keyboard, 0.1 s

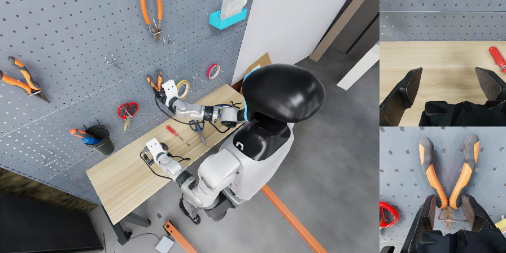R -139 540 562, -67 -3 74, 75 -2 67, 39. L -179 750 366, -54 53 66, 77 0 63, 82. Camera 835, 0 83 55, 100 0 0

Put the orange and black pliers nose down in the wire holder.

R> w1 x39
